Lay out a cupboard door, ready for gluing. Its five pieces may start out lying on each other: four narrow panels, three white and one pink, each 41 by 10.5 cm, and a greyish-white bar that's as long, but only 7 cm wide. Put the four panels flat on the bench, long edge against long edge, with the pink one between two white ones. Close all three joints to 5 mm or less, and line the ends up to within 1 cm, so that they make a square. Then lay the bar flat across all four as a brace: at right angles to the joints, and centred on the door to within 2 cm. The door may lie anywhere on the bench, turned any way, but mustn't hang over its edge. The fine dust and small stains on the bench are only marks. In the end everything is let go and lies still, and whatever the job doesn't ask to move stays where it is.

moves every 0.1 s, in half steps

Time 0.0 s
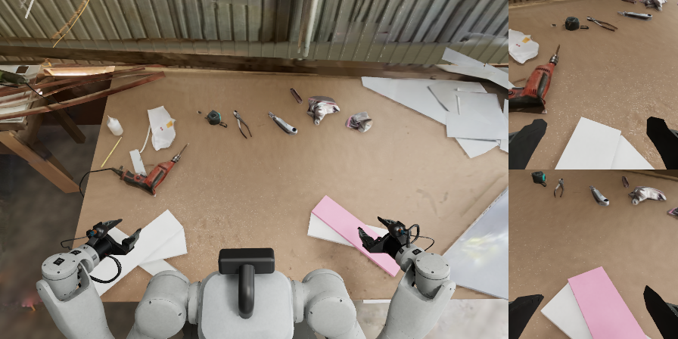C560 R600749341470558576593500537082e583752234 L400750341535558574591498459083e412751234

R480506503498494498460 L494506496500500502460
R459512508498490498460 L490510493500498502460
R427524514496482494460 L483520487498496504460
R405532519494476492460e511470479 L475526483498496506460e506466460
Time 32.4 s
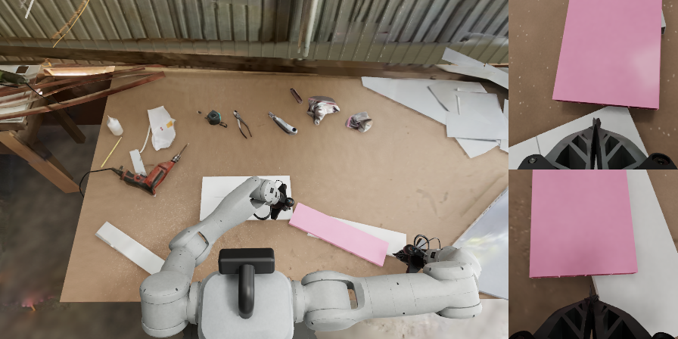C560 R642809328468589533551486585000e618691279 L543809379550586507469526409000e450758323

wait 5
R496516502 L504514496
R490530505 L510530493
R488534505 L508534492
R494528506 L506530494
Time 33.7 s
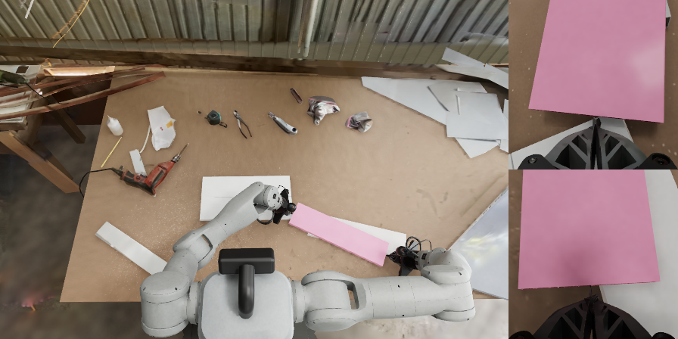C560 R639818329468589533551487585000e619698278 L546817377550586507468526409000e453760321

R475502515 L525502487
R475498517 L525502485
R475498515 L523500483
R475498515 L519496483
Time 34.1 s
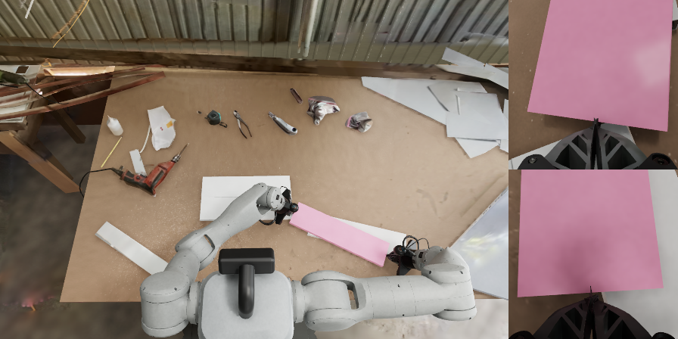C560 R639818329471590531551487585000e619696279 L548818378549587509470527409000e454760321

R475498515504498504500 L519496481498504498500
R475498515504498504500 L519496481498504498500
R475498515504498506500 L519496481498506496500
R475498515506498506500 L519496481498506496500
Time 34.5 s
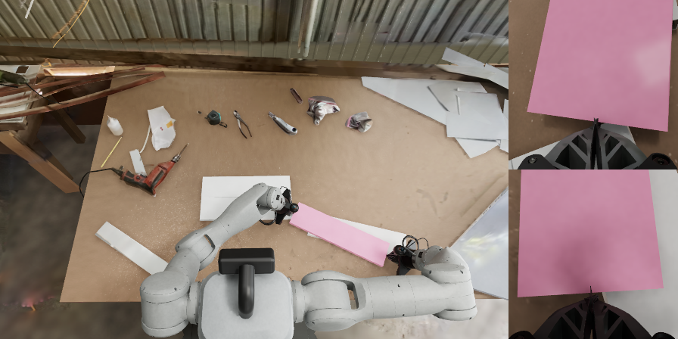C560 R639818329472591531551487585000e619696279 L548818378549587509469527409000e455760321

R475498515506498506500 L519496481
R475498515506498506500 L517496481
R475498515504498506500 L517496481
R475498515504498506500 L517494481
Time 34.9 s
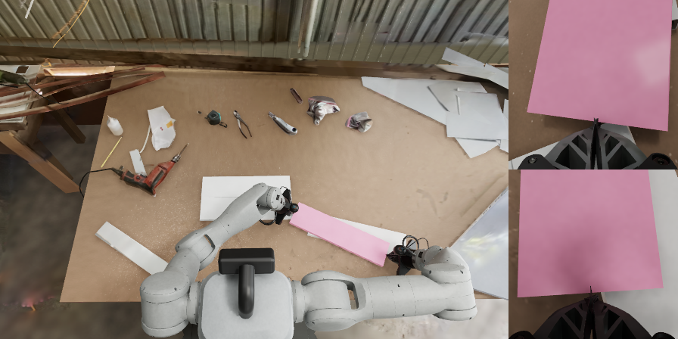C560 R639818329472591531551487585000e619696279 L548818378549587509469527409000e455760321

R475498515506498506500 L517494481
R475498515506498506500 L517496481
R475498515504498506500 L517496481
R473498512504498506500 L517494481
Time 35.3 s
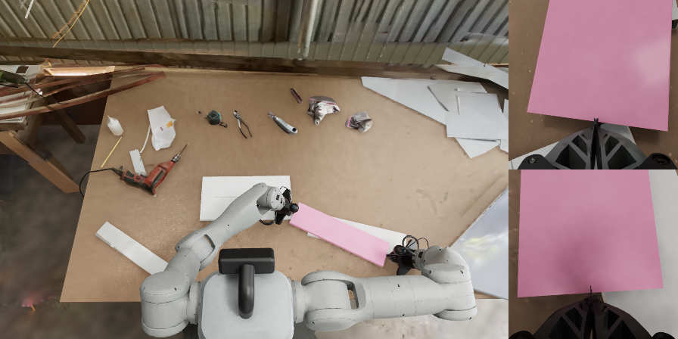C560 R639818329472591531551487585000e619696279 L548818378549587509469527409000e455760321

R475498515506498506500 L517494481
R475498515506498506500 L517496481
R475498515504498506500 L517496481
R475498515504498506500 L517494481
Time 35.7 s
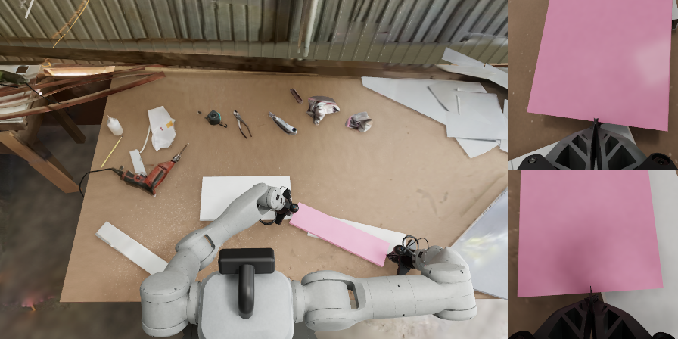C560 R639818329472591531551487585000e619696279 L548818378549587509469527409000e455760321

R475498515506498506500 L519494481
R475498515506498506500 L517496481
R475498515506498506500 L517494481
R475498513504498508500 L517494481
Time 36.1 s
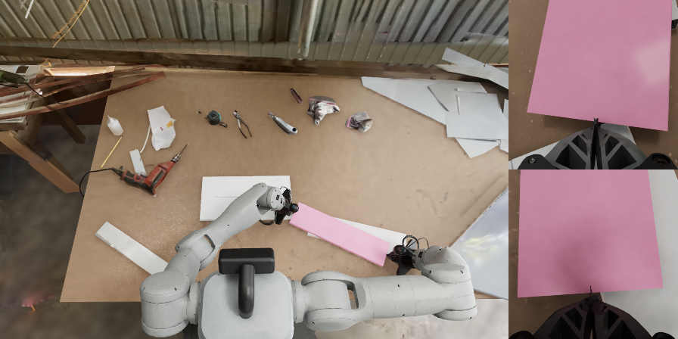C560 R639818329472591531551487585000e619696279 L548818378549587509469527409000e455760321

R473498512504498508500 L517496481
R475498517506498506500 L519494481
R477498519506498506500 L519494481
R475498517506498506500 L517494481
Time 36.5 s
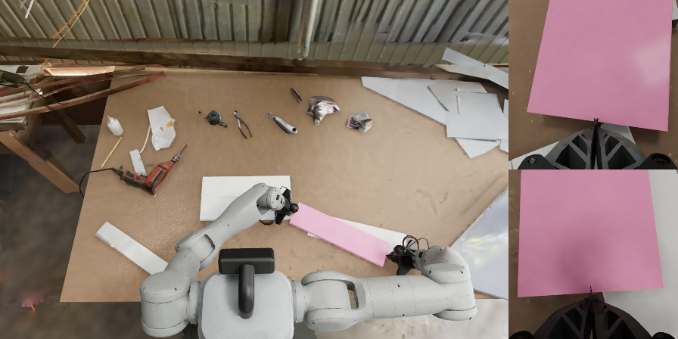C560 R639818329471591531551487585000e619695279 L548818378549587509469527409000e454760321

R475498517506498506500 L517494481
R471484516506498506500 L511482481
R467472516506496506500 L505468480498502496500
R451476523506492506500 L483470479498498496500
R432490526504490506500 L463482476498496496500
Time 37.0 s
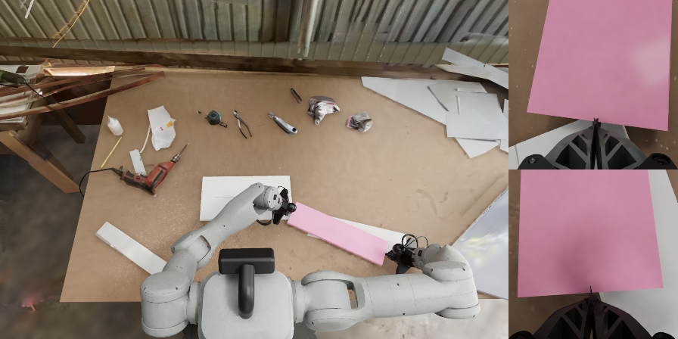C560 R635815330471591530549487586000e618692279 L543815376549587510471527408000e449761320

R416496533504488506500 L442494471498494496500
R410494539506486506500 L434494468498492496500
R406494539506486506500 L428496468498490496500
R404492539506486506500 L428496468498492496500
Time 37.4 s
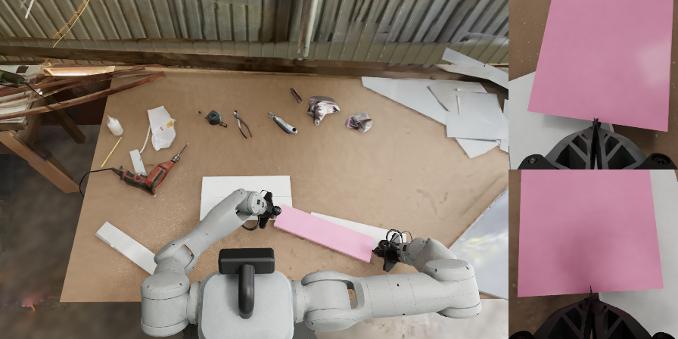C560 R623815334469591528542488590000e618689280 L527815373548587514479527406000e435764313

R402492538506486506500 L428496466498492498500
R402492538506486506500 L428496466498490498500
R400492538506486508500 L428496466498492496500
R398492538506484508500 L428498466496492496500
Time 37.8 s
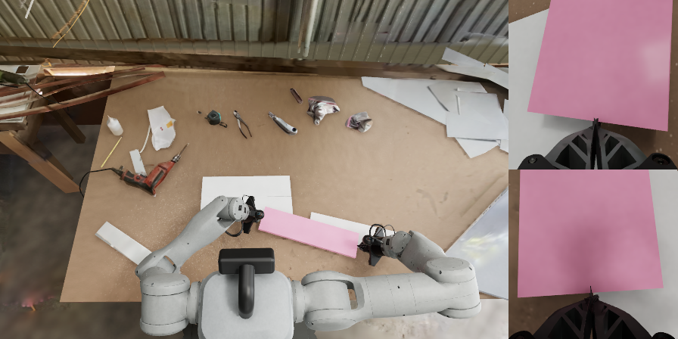C560 R608815339466591525535487593000e618689280 L510814370547587518487527405000e422765304

R396492536504484508500 L426498466498490498500
R394492534504484508500 L428496466498490498500
R394492534504486508500 L428498466498492496500
R392490534504486508500 L428498468498490496500
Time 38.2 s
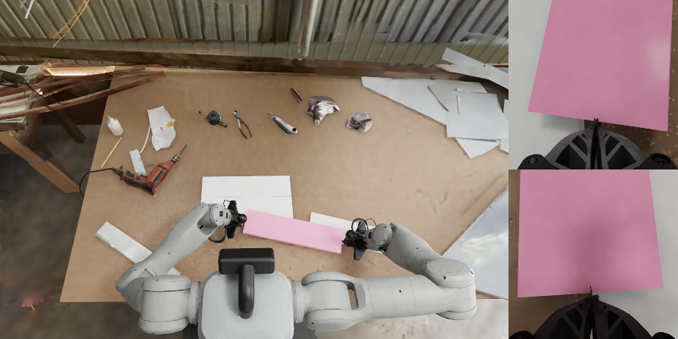C560 R593816344464591522527488596000e618694280 L492814366545586523495528404000e410762293

R392488534504484508500 L428498466498490498500e456486433
R390488534504484508500 L428498466498490498500e460482434
R390490534506484508500 L428498464498490496500
R388488532506484508500 L428498464498492496500
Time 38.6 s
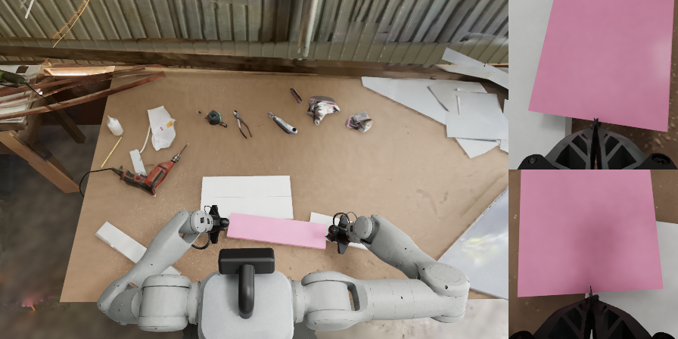C560 R577816349462591518517488598000e619705279 L475814362543586527505528404000e400757280

R388488532504484508500 L428500464496492498500
R388486534504484508500 L430500464496490498500
R388484532504486508500 L432498468498492498500
R388484528504488508500e472606504 L432500468498494498500
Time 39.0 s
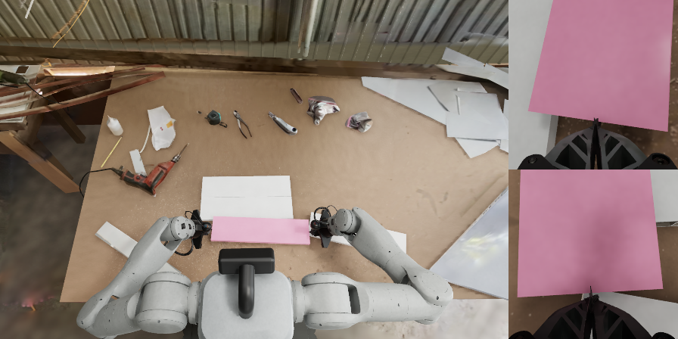C560 R561816354461591515509488599000e617723279 L458814358540587530512527405000e393750270

R397488520504490508500e472590506 L443500473498496496500
R407488513503494510500 L453502477e490478463
R428488504502494508500 L473502482e497490476
R440492497502494508500 L487500487
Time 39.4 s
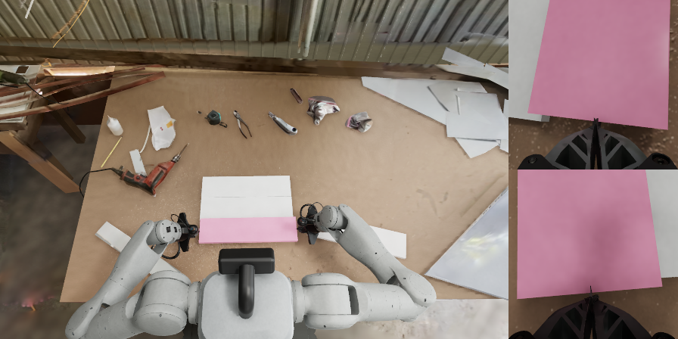C560 R549816357460590515507487599000e613735280 L446815356539587531514527405000e390745264

R458492496502496506500 L505498490
R468492494502496506500 L512496493
R472490496502496506500 L518496493
R472492496500496506500 L520494493
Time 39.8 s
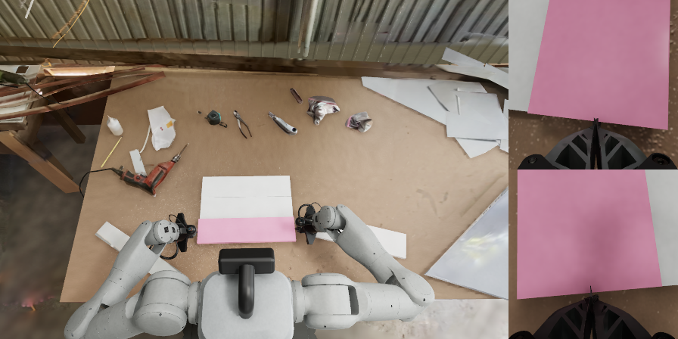C560 R548816357460590515507486599000e613736281 L445815356539587531515527405000e390744263

R474492495500496506500 L520494493
R474492495500496506500 L520494493
R474492495500496506500 L520494493
R474492495500496506500 L520494493
R474494493500496506500 L521496491
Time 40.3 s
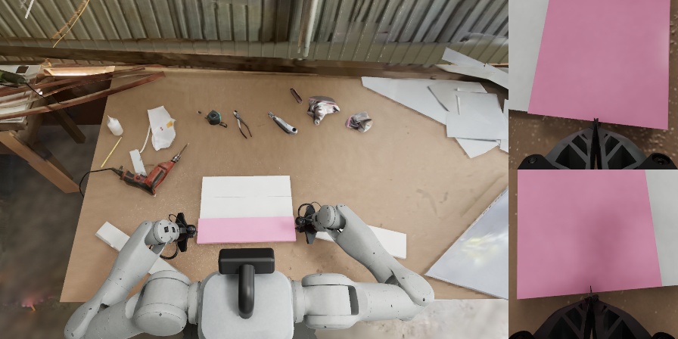C560 R548816358460590515507487599000e613736281 L445815356539587531515527405000e390745263

R474494493500496506500 L521496491
R474494493500496506500 L521496491
R477506487500496506500 L517508489
R479520481502498506500 L515520485
R479526481500498506500 L517526485
R481522483498498506500 L517522489
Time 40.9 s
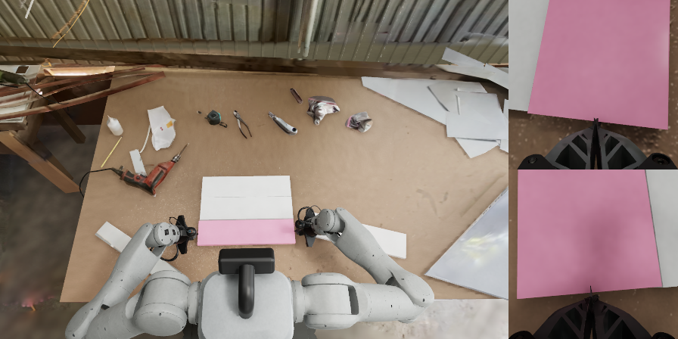C560 R548820356459590515507486599000e612737280 L445819355540587530514527405000e391745263

R480514495500498506500 L516516499
R480512503500496506500 L516512505
R479504513 L517504513
R481498519 L517498517
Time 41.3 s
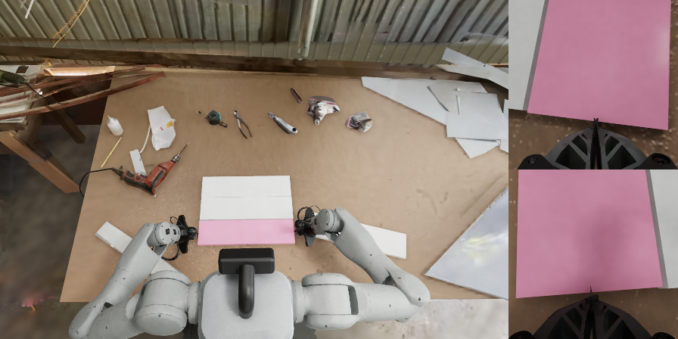C560 R548822357459590515507487599000e611739281 L445822357540587530514526405000e392747264

R481496511 L517494511
R480494501 L516494501
R480494497 L516496497
R480494497 L516496495
R480494497 L516496495
R480494497 L516496495
R480494497 L516496497
R480494497 L516496497
R494494500 L504496498
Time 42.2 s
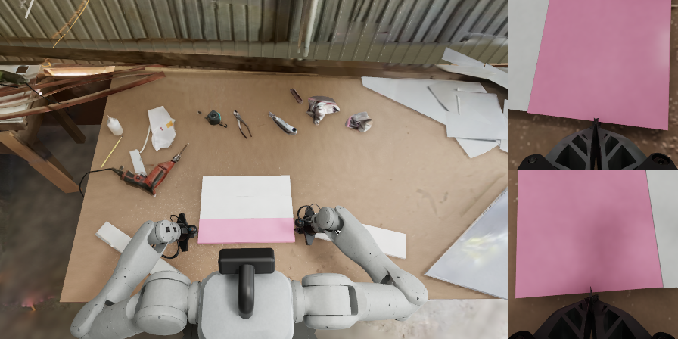C560 R548822358458590515507487599000e611740281 L445822358540587530514527405000e392748266

R506494500 L490496499
R512484501 L486484499
R516474501 L480476499
R522452501502502498500 L500454502500502502500
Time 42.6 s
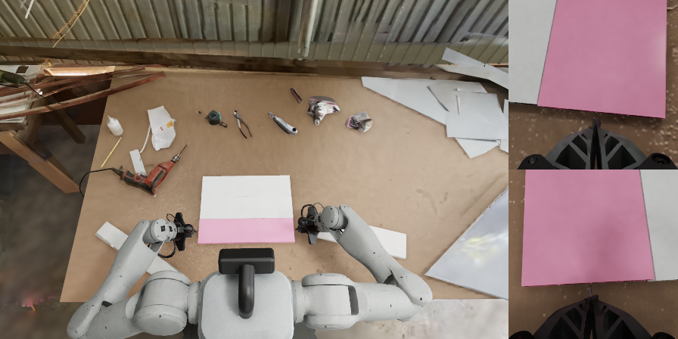C560 R550818358456589514506487599000e613735280 L443818358542586529514526404000e391746266

R526436497504504496500 L520438501
R569444492508508494500 L570440508500506500500
R605458484510510493500 L605456512500510500500
R628480475509510488500 L633468516500514498500
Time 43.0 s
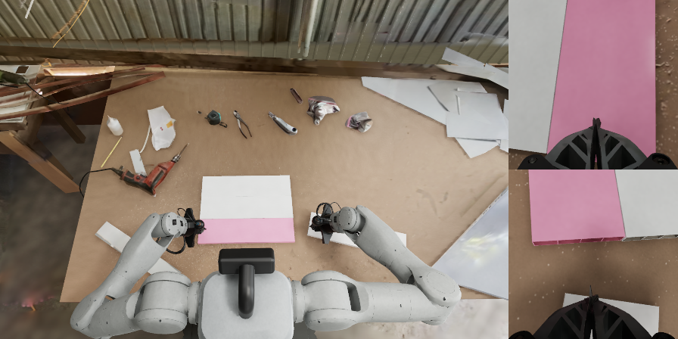C560 R565807357459588523513480597000e619712278 L457810358542587525510523403000e392748272

R579496479505504490500 L583478515502508498500
R586504471503506488500e480382537 L585480515502508498500
R608498474506512492500e477396525 L607490514498508502500
R640500468507514486500 L641486516498512498500
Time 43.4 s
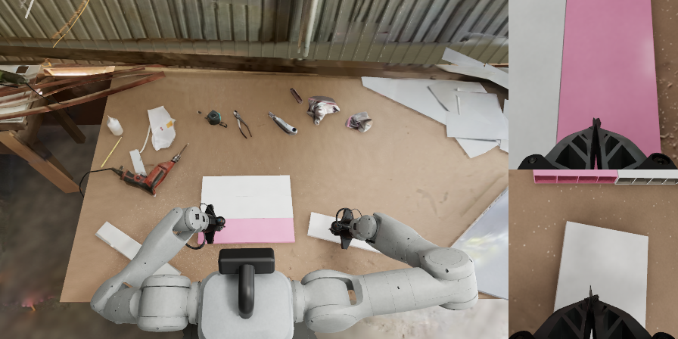C560 R585806353466589530517474595000e616686284 L477808360543588521504521402000e400756284

R640504472509514486500 L639488520498512498500
R638504474509514488500 L637492518498512498500
R638506476511514489500 L637496516498512498500
R640506476511514487500 L639498514498512500500
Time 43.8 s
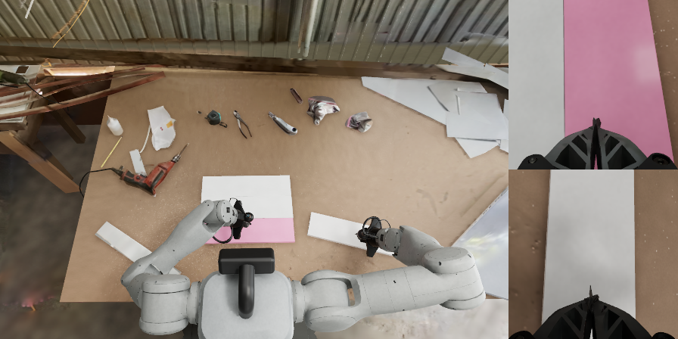C560 R612807348476589539524466591000e615681283 L504808362545588515496519402000e416763300

R638508474509512486500 L637500514498512500500
R636510476509512488500 L637500514498512498500
R634514476511512489500 L635504514496510500500
R636516474511512489500 L637506514496510500500
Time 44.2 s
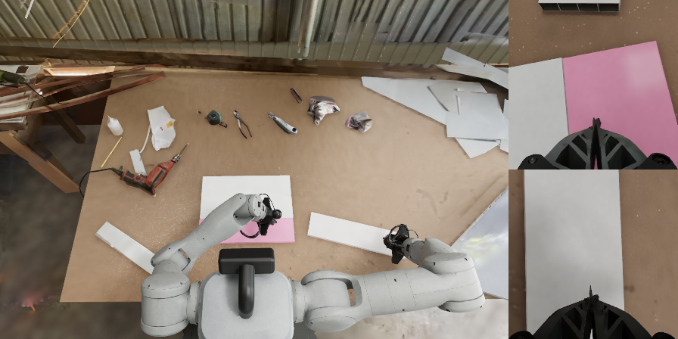C560 R638809344486587548528457586000e616685282 L531810365545589509489516402000e437765313

R628516473509512488500 L630506511498510500500
R624514475509512488500 L624506511498510500500
R601512480507510490500 L604506508498510500500
R585510481505508490500 L586504507498508500500
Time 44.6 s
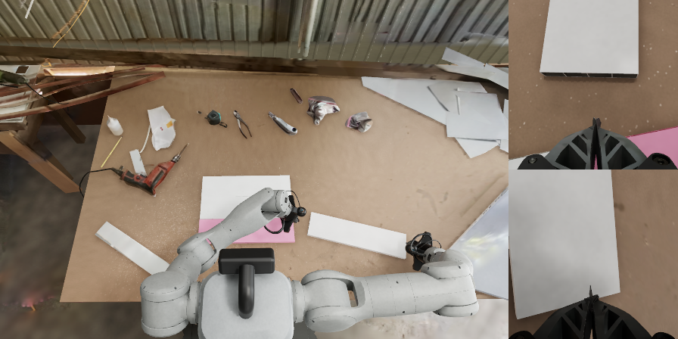C560 R661812340496585553531451581000e619695280 L553812366546589504482514403000e457761319

R557506487504504494500 L558502505
R539506492 L540500504
R520504499 L518500503
R508500502 L506500500
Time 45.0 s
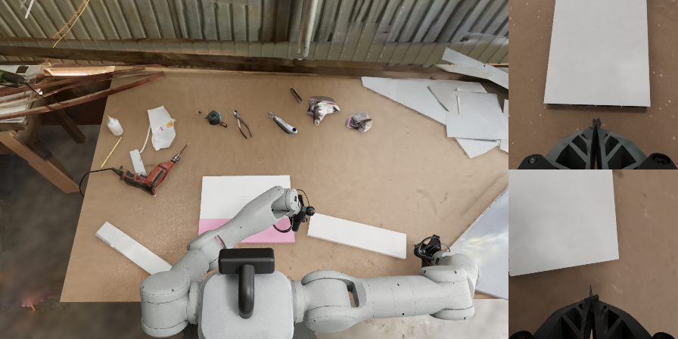C560 R668813338498584554531449580000e619700279 L560812367546589503481513403000e464759320

hold
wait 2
R494514504492500502500 L504516500
R488530503484498503500 L508530498
R489530509490498503500 L508534494
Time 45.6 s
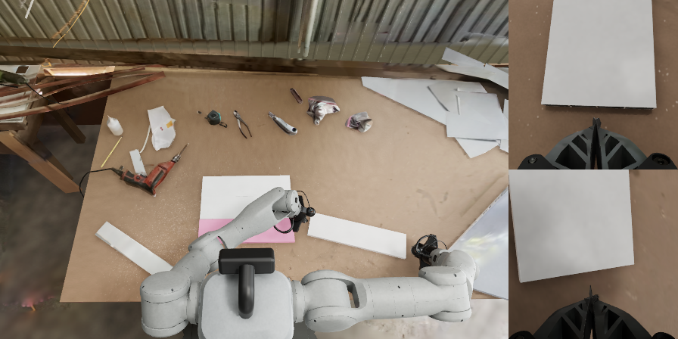C560 R666817338496588548531456584000e619702278 L561816367546589504481514403000e466759319

R495524510496500502500 L508530494
R498522506 L506526496
R498522506 L504526496
R490516507 L512516495
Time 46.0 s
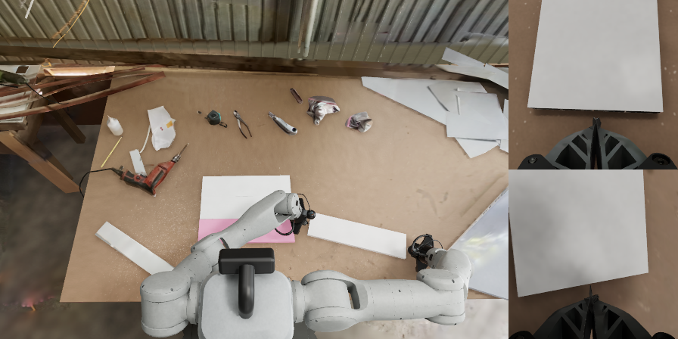C560 R665821338496589546531457585000e620707277 L562821367545589504481514403000e468759318

R481508509 L520508493
R475500511 L527500492
R474500505 L526500494
R474504505 L523496491
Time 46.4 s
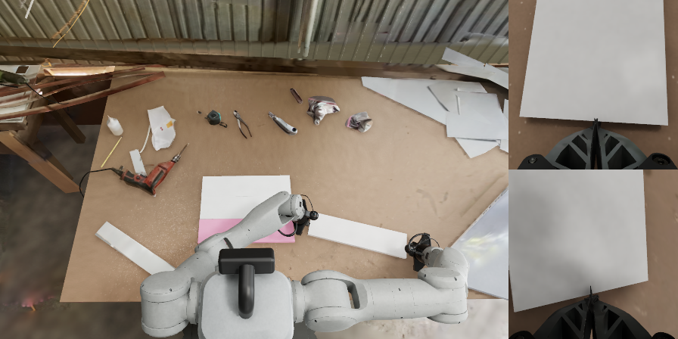C560 R664821340499589546531456584000e620705278 L564823367544590505482514403000e471759318

R474506505500496506500 L519490489e506492506
R474508505502496506500 L517488489e502494506
R473506508502498506500 L517488489
R471506508502498508500 L517490489
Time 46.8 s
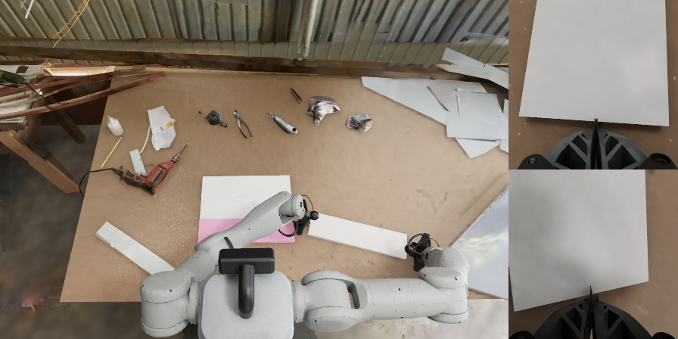C560 R664821339499589545531457585000e620704278 L564823367544590505482514403000e471758318

R472506506502498508500 L517490489
R473504510504496506500 L517488489
R473504510504496506500 L517488489
R473504508504498506500 L517488489
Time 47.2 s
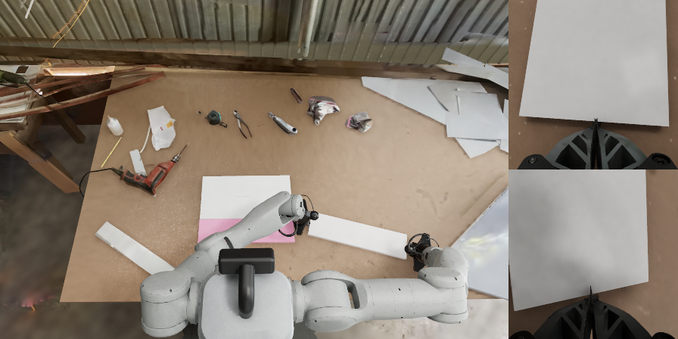C560 R664821339500589545531457585000e620704278 L564823367544590505482514403000e471758319

R473504508504498508500 L517488489
R474506506502498508500 L517488487
R474506506502496506500 L517488487
R473504508504496506500 L517488487
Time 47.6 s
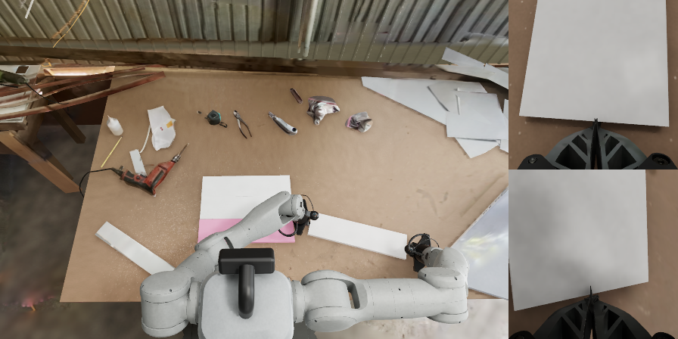C560 R664821339499589545531457585000e620704278 L564823367544590505482514403000e471758319

R473504508504498506500 L517488489
R474506506502498508500 L517488487
R474506506502498508500 L517488487
R473504510502498506500 L517488487
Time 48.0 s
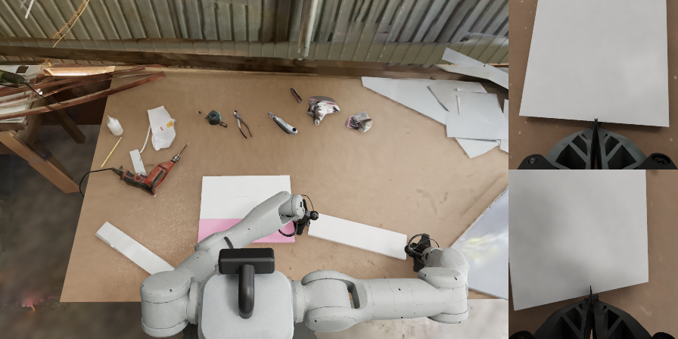C560 R664821339499589545531458585000e620704278 L564823367544590505482514403000e471758319

R475504511504498506500 L517488487
R475504511504496506500 L517488487
R475504511504496506500 L517488487
R475504511504498506500 L519488487
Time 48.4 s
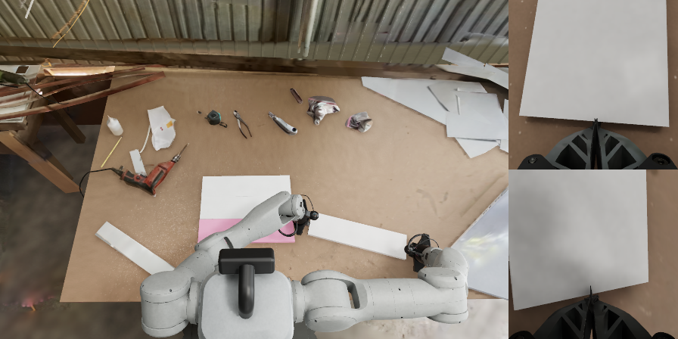C560 R664821339499589545530457585000e620704278 L564823367544590505482514403000e471758319

R475502511504498506500 L519488487
R475504511502498506500 L517488487
R473504508502498506500 L517488487
R475504509504498506500 L519488487
